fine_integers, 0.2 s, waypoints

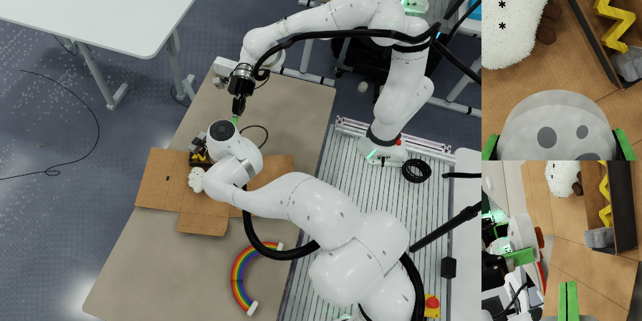R 581 -159 141, 1 88 -47, -2 -47 -88, 0. L 550 40 108, 11 -14 -98, -21 -97 12, 78. Camera 305 570 1169, 16 -48 -86, -95 -32 0
58147,-15881,14079,-20557,269,77,0,55027,4019,10816,29890,-3060,1808,7822

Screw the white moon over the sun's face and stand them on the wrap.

58054,-16214,13970,-20627,154,13,0,55807,3649,9959,31036,-1828,399,3797
